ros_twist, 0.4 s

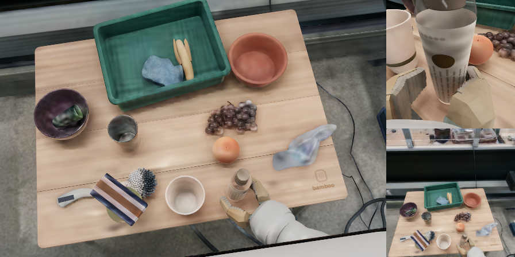R 379 -124 45, 71 57 -42, 63 -78 -1, 89. Camera 154 18 1082, 36 -5 -93, -14 -99 0

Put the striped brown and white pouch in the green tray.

twist: {linear: {x: -0.086, y: -0.073, z: 0.180}, angular: {x: 0.00, y: 0.01, z: 0.00}}
gripper: {position: 0.100}
